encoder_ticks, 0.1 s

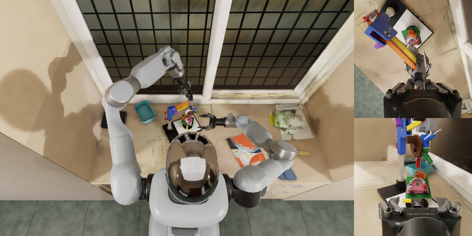R joints -19 45 -48 63 52 21 -52, 527 -99 99, 20 93 -31, 98 -20 3, 82. L joints -45 -76 98 -55 115 -2 -76, 559 -36 336, -19 -42 -89, 90 -43 1, 20. Camera -151 26 1309, 50 2 -86, 0 -100 -2
1834,2555,1501,2770,2642,2286,1459,82,1538,1181,3158,1417,3355,2030,1186,20

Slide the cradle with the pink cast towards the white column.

1829,2621,1510,2663,2683,2324,1383,82,1538,1181,3158,1417,3355,2030,1186,0
